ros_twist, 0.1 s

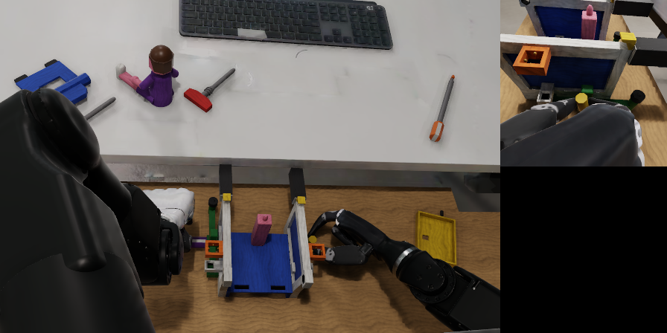R 431 -30 -83, 0 87 -49, 100 3 6, 11, tips -22 95 165, -22 132 173, -27 102 120, -46 104 116, -64 103 111. L 428 170 -63, 7 -30 -95, 100 7 5, 21, tips -5 93 164, -5 137 174, 7 99 121, 26 105 118, 44 109 116. Camera 8 192 713, 57 -13 -81, -2 -99 14

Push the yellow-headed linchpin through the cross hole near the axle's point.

right_twist: {linear: {x: 0.004, y: 0.002, z: 0.000}, angular: {x: 0.00, y: 0.00, z: 0.00}}
right_gripper: {position: 0.018}
right_thumb: {thumb_x: 0.000, thumb_y: 0.000, thumb_z: 0.000}
right_index: {index_x: 0.000, index_y: 0.000, index_z: 0.000}
right_middle: {middle_x: 0.000, middle_y: 0.000, middle_z: 0.000}
right_ring: {ring_x: 0.000, ring_y: 0.000, ring_z: 0.000}
right_little: {little_x: 0.000, little_y: 0.000, little_z: 0.000}
left_twist: {linear: {x: 0.000, y: 0.000, z: 0.000}, angular: {x: 0.00, y: 0.00, z: 0.00}}
left_gripper: {position: 0.026}
left_thumb: {thumb_x: 0.000, thumb_y: 0.000, thumb_z: 0.000}
left_index: {index_x: 0.000, index_y: 0.000, index_z: 0.000}
left_middle: {middle_x: 0.000, middle_y: 0.000, middle_z: 0.000}
left_ring: {ring_x: 0.000, ring_y: 0.000, ring_z: 0.000}
left_little: {little_x: 0.000, little_y: 0.000, little_z: 0.000}
